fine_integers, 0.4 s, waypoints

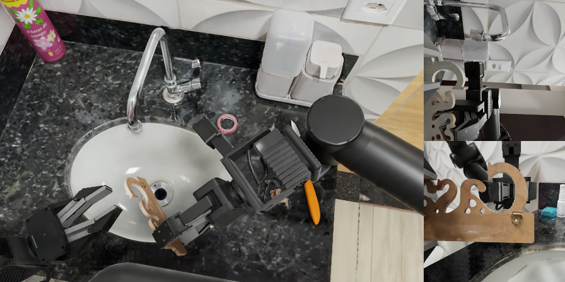R 209 80 135, -65 69 -33, 18 -29 -94, 70. L 247 193 138, 66 -73 16, -75 -66 6, 31. Camera 145 3 753, 36 7 -93, 18 -98 0
20935,7961,13539,-18339,-6569,5521,7020,24685,19316,13753,15663,-6446,17955,3065

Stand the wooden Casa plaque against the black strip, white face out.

20971,7944,13548,-18352,-6580,5496,5808,24958,19540,13824,15708,-6369,18003,3003
